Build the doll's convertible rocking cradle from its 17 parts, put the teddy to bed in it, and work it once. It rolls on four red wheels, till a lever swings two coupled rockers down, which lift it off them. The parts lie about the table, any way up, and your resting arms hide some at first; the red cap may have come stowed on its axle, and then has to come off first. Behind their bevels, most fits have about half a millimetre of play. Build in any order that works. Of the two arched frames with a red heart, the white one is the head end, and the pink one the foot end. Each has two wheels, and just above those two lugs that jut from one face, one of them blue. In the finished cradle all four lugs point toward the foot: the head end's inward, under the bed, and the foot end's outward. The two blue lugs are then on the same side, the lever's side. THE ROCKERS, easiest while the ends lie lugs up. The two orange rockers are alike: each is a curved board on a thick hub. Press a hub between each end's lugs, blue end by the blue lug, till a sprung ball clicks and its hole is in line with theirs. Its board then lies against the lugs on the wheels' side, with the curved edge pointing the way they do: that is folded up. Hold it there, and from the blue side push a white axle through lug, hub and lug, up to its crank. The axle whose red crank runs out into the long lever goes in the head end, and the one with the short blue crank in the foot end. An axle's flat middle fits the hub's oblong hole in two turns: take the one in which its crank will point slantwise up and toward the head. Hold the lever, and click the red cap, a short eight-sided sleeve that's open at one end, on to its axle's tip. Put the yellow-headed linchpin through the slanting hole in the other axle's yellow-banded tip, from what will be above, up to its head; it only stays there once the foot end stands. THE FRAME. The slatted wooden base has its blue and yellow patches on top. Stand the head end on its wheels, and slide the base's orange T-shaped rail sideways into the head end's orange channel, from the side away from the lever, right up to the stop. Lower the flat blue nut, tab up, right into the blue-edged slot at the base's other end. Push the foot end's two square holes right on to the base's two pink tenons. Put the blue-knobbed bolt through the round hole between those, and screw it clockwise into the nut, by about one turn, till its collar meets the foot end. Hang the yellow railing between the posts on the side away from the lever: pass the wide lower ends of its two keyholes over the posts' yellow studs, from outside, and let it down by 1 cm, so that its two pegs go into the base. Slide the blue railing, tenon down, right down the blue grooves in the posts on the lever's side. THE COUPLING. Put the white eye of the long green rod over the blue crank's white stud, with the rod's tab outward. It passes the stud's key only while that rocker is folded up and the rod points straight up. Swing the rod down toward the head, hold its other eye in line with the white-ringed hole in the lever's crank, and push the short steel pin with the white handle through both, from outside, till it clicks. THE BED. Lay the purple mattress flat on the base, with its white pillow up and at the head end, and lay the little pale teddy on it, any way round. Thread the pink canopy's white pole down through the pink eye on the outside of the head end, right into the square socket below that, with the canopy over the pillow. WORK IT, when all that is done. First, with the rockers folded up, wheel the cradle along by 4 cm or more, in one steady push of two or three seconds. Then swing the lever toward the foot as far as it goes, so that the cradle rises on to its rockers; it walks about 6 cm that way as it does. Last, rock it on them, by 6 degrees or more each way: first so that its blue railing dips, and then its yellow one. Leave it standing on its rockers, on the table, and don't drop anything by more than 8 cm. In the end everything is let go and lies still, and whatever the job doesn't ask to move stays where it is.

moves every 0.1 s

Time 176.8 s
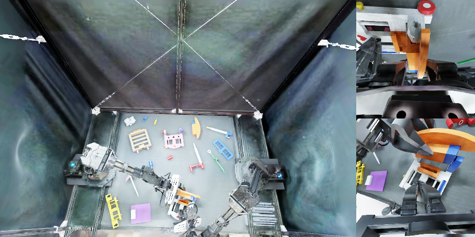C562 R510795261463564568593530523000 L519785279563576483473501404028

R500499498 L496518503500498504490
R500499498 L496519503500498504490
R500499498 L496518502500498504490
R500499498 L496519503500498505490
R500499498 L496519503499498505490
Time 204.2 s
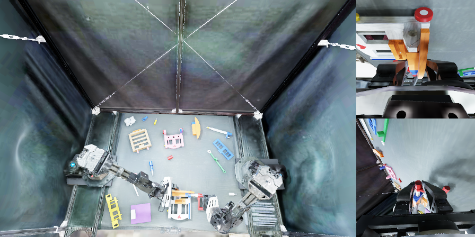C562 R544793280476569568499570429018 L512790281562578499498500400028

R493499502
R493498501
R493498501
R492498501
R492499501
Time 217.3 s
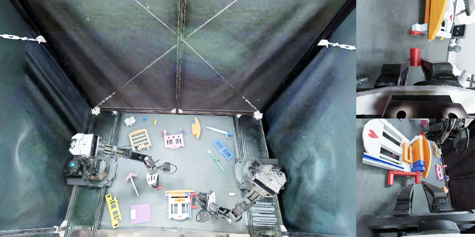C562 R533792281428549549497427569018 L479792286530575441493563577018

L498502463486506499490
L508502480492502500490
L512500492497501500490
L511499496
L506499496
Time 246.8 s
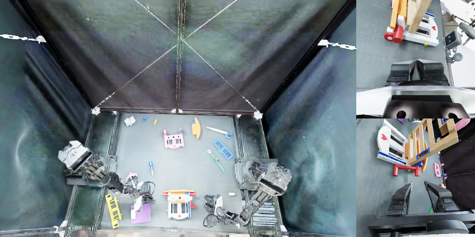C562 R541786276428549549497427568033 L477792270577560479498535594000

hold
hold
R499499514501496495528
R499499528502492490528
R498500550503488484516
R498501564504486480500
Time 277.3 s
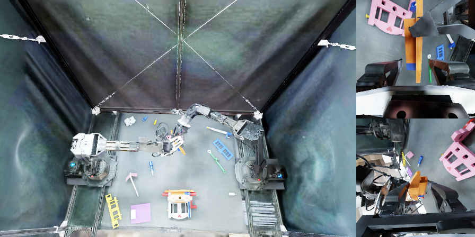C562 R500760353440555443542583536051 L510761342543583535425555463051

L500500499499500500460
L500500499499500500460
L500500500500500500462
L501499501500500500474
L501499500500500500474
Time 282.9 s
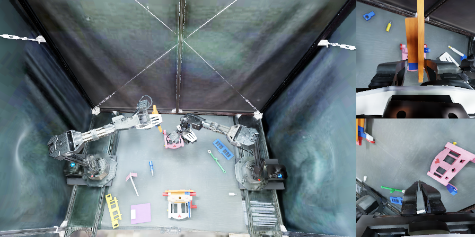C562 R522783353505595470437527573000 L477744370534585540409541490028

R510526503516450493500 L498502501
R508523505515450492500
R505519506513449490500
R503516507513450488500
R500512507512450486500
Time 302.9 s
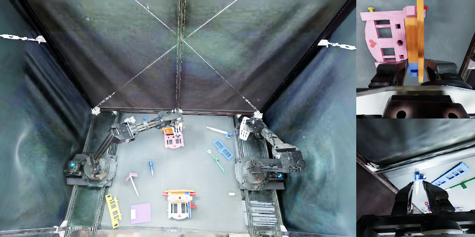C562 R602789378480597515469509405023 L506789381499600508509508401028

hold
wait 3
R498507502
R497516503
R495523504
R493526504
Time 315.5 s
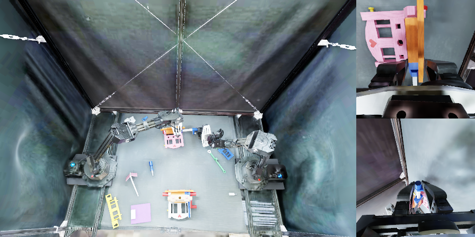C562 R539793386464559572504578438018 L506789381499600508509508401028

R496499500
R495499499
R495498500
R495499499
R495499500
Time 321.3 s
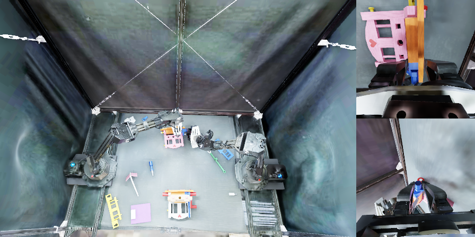C562 R522793384464559572504578438018 L506789381499600508509508401028

R498499500
R498499499
R499499499
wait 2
R499499500500500500514 L501500500500500500518
R499499500500500500509 L500500500500499500518
R499499499500499500506 L500500500500500500515
R501501500
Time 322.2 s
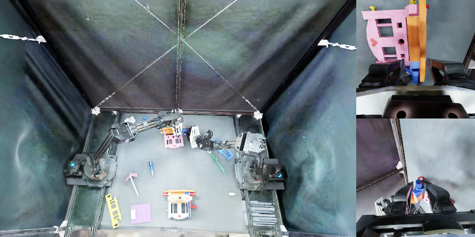C562 R520792383464559572504579438026 L506789381500600508509508401043

R502501500
R502501500
R503501500
R503501501 L499488500
R503501500 L500476499
R506494491 L492466501500498499500
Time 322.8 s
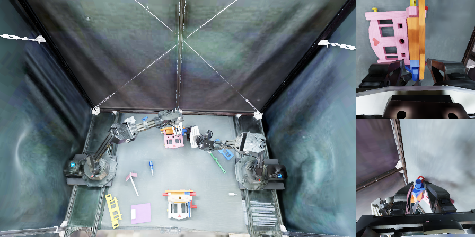C562 R521793383464559572505578438026 L506785380499600508510508401043

R510487484 L484462504500496497500
R499478480501495500500 L465475514500492495500
R485473479503490501500 L445493524499488494500
R465474485507482502500 L434505531498485493500
R449474491509477502500 L432508532498484493500
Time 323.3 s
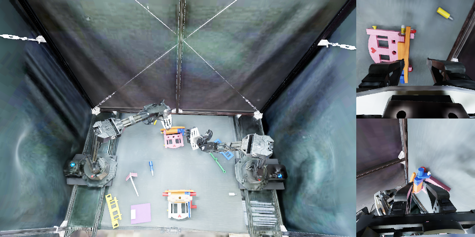C562 R515784376453555569513581443026 L488777388507599508524506403043

R438472492512472501500 L432511528498484494500
R436473492513470499500 L434512524499484493500
R437475493515468496500 L434514522500483493500
R437476494516468495500 L433515522500481493500
R437478501508473496500 L433517520501480493500
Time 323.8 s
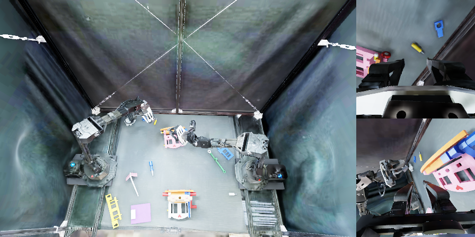C562 R491774372428547552535588469026 L463780398516598511546503411043

R437479506499478497500 L433518519501480493500
R440475513493481497500 L448522515500484495500
R443470517492481497500 L463525511499488496500
R463477523502483492500 L483525504499494498500
R481485526513484487500 L493522500
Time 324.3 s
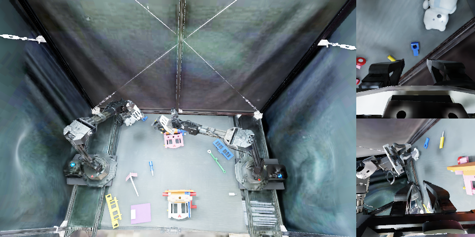C562 R466765377421556524553583482026 L444786406522596519565501424043

R493491522515489489500 L497519498
R498493517512493492500 L497516497497500502500
R498493510507497497500 L496515496496500502500
R498493507503499500500 L497514496496500502500
R497493505 L497513496497500501500
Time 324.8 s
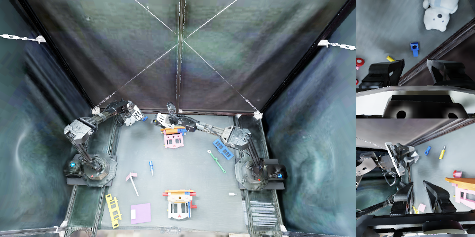C562 R466766381425561524563578497026 L444787406522596519565501424043

R497492505 L497512497497500501500
R497493505 L497510497
R497491504 L497506498
R498494504 L498504499
R499496502 L499502500
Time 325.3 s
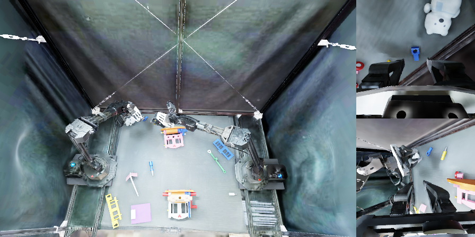C562 R466764382424560524561579497026 L443790405521596517565499424043

hold
hold
hold
L502509501500497500500
L504518503500493500500
L506526504500493500500
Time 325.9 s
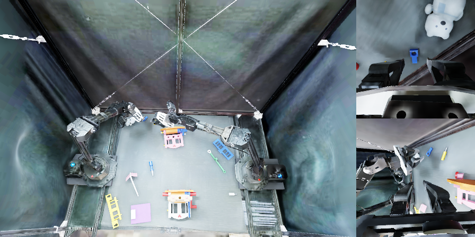C562 R465764382424560524561579497026 L443794406520596518569499427043

L508528504500494500500
L508524502
L507519502
L505512500
L505507500
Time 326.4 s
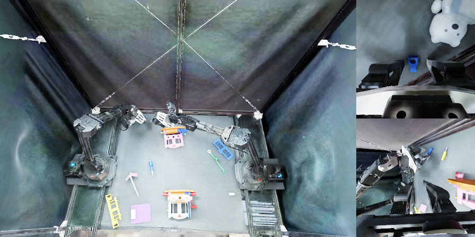C562 R465764382424560524561579497026 L445803407519596518572499430043

L504503499
L503501499
L504499499
L504499499
L503500498
L504499498
L504499499
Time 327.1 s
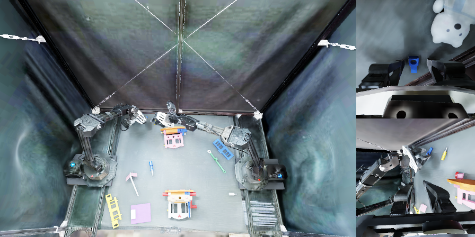C562 R465764382424560524561579497026 L445803407519596518572499430044

L502500499
hold
hold
R512499491504494497500 L500500500500500500460
R523500481507488494500 L500500500500500500460
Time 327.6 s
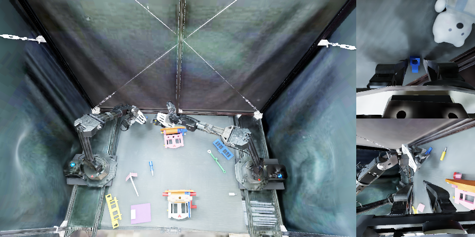C562 R467765380424561523563577503026 L446803407519596518572499430025

R538495467509481491500 L500486500500500500471
R548492459511477490500 L500473499500500500482
R554492455512475488500 L501464501501500500482
R556495454512475488500 L502463503502500499482
R556497452512474487500 L502475504
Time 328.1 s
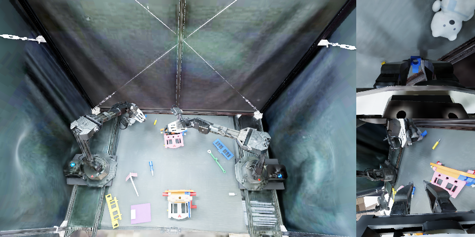C562 R488763363430571508567561542026 L445795406518597517572499430019

R556499451512474486500 L501484504
R555500449512473486500 L501490504
R555501448512472486500 L502491504
R556502450512473485500 L502491504
R557503451513473485500 L501491504
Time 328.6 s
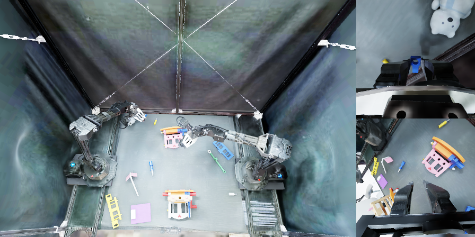C562 R509761345442582498554539575026 L446794406519597517572499430019

R557504451513472485500 L502493503
R557505451513472485500 L501496502
R557505451513473485500
R557505453513473484500
R551506458512476485500
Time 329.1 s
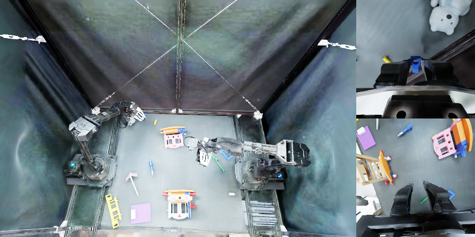C562 R534759323462593497518511598026 L446792407519596518572499430019

R545507464510480487500
R533508476507486490500
R524508484505491492500
R514508492502496494500
R508508496501499496500
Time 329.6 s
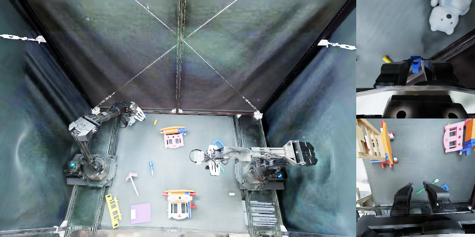C562 R544759315471596500501500600026 L446792407519596518572499430019

R505509498500500497500
R504508498500500497500
R503508498500500497500
R504508498499501497500
R503507498
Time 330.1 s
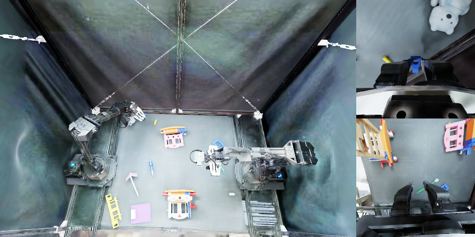C562 R545759314471596500500500600026 L446792407519596518572499430019

R502506499
R501504499
R500502499
hold
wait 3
R490490502510494497506 L509494489500505497490
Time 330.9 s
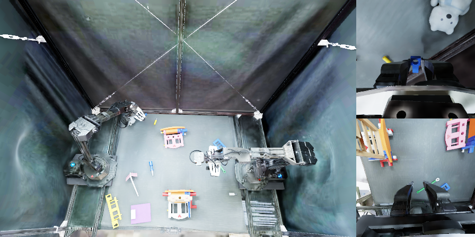C562 R545761314474597501500499600027 L446792407520596519571499430019

R480481503519489494506 L517486478501509493490
R465465504530481491500 L528478462501515489490
R456456507537477490500 L535472453501518486490
R452451509541475489500 L538470449500519485490
R451449510542475489500 L538471448500518484490
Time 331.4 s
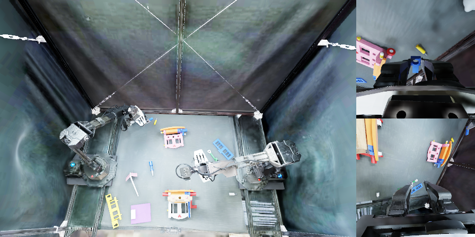C562 R532749316484592535471462588031 L458781393539591515553491416019

R452447510542476489500 L537471448499518484490
R452446510542476490500 L537471448499518485490
R460454511535480493500 L537471447499519485490
R467463512528484495500 L538472447499519485490
R480477514516492498500 L537472448499519485490
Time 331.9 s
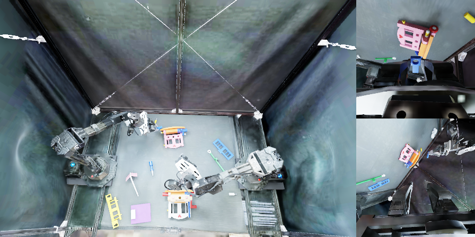C562 R513732320478563575436433537031 L477765369564577500519484403019

R489488513508497501500 L537472448499519485490
R495491510503500503500 L537471448499519485490
R498492509 L538470449499519484490
R500493507 L539467450499519484490
R500492506 L539466452499518484490
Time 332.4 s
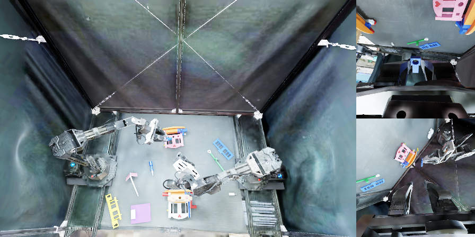C562 R511732321476560576435432533031 L493751347577560479485485402019

R501492507 L535471457499516486490
R501492507 L531477463499514488490
R501493505 L522485475499510492490
R501494503 L516491485499506495490
R501495501 L509497494498503498490
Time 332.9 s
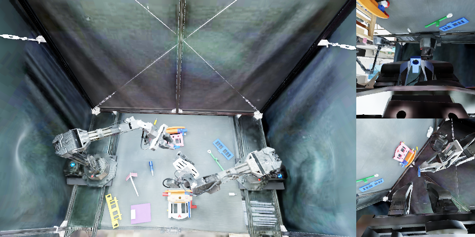C562 R510731322476559577436431533031 L503742333580549465466489407019

R501496501 L506500498
R501496501 L504502501
R501497501 L503503501
R500498500 L503503501
L503503501
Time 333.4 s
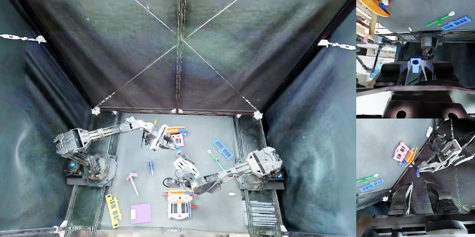C562 R511730323476559577436430533031 L504742333580549464465488407019

L502503501
hold
hold
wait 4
R498506507
R495512515501499499500
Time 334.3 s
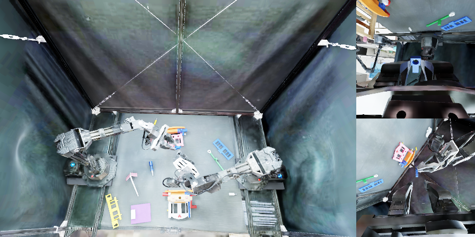C562 R510730323475559577437430533031 L504742333580549464465487407019

R494518521
R495520525
R496519521
R497516517
R498514511
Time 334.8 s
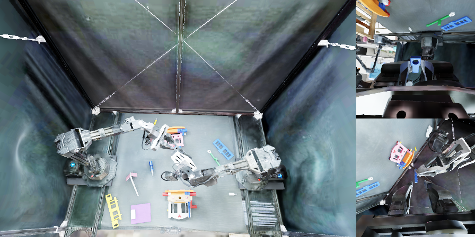C562 R507735331474559577436430532031 L504742333580549464465487407019

R500512509
R501511505
R501510503
R501509503
R501509502
R502509502
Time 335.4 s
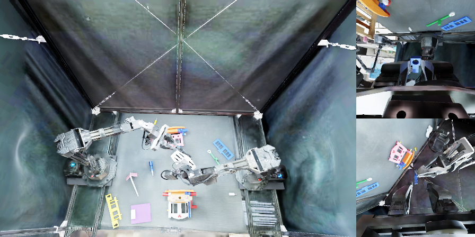C562 R507736332474558577436430532031 L504742333580549464465487407019

R502509502
R501508502
R500505501
R500503500
hold
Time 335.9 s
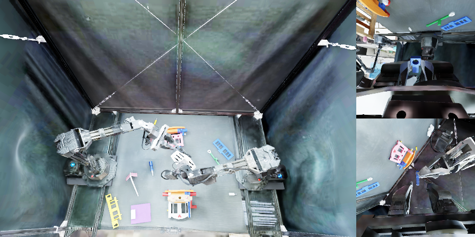C562 R507737333475559577436431532031 L504742333580549464465487407019

hold
hold
R500501500500500500468
R500500500500500500468
R500501500500500500482
R500500500500500500493
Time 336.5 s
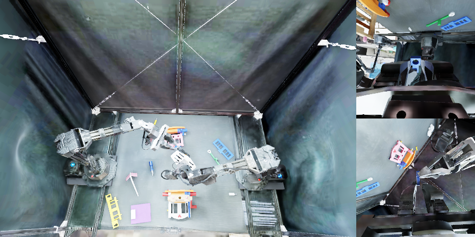C562 R507738333475558577436430532007 L504742333580549464465487407019

R500500500500500500493
R500500500500500500493
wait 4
L500500500500500500518
L500500500500500500518
L500500500501500500515
hold
hold
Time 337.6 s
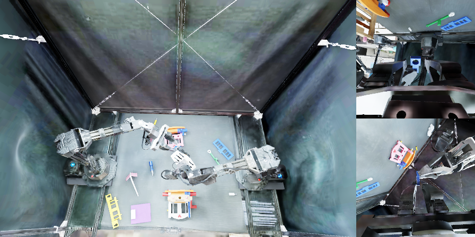C562 R507738333475558577436430532007 L504742333580549464465488407036

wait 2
L490493503
L481488508
R497499491506492491493 L470484513501500500500
R495497482512483482493 L464487516503500501500
R493496467519473471493 L474513505514503502500
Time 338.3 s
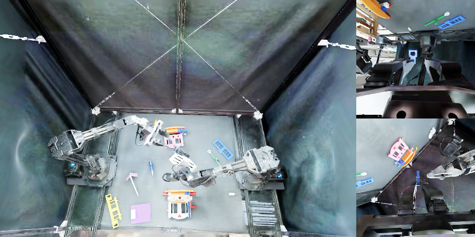C562 R506737331474555579423439517007 L495737338580550466464493407036

R491494456524467465493 L486540495525506504500
R492494451528466461493 L494559485535512505500
R493493450529467461493 L496565480540516505500
R496493449531469461493 L493564480545520504500
R497492448533470462493 L490562481548523503500
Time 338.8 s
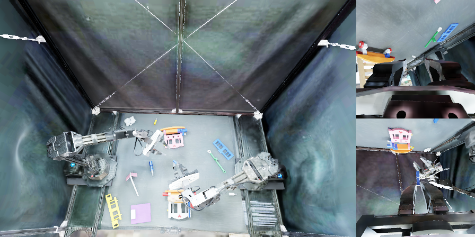C562 R503735312462541583408493462007 L493758333572567481448535422036

R499492445535471463493 L487557476547522500500
R501492444536472463494 L485552471545521497500
R505492442538474464494 L486541466541518493500
R507492441539475465493 L488531464538515491500
R511493439541478466494 L495523463539516489500
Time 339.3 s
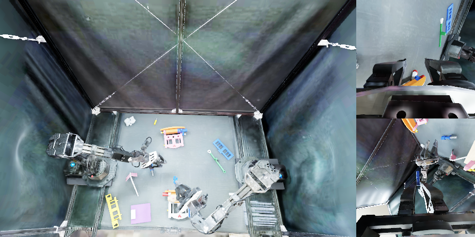C562 R503732286443520580453572449007 L488777319577564507438577485036

R514493439543479468494 L500520464540517489500
R515500443540482473494 L507515463542520489500
R515507449537485477494 L512511461545523490500
R512522460529489482493 L510507457548523489500
R509533468522492487493 L508502454549522488500
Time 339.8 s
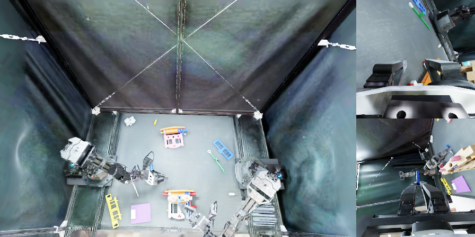C562 R508736264429504571494599489007 L492782302590542515457572555036

R506548481514496492493 L503495448549521486500
R504557490508498496493 L499493447549519484500
R504555497504499498493 L490490446549517482500
R505549500503500498493 L484489446548515481500
R505534500 L492490456537512484500
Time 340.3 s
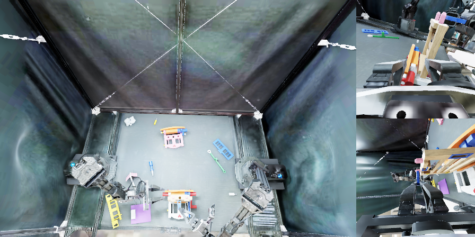C562 R509758262428501569499600497007 L490778278599509507491518598036

R505524500 L502492469526508488500
R504512499 L515495487513503493500
R503505499 L521497494506502496500
R503501498 L521499500503501498500
R503500498 L518500503
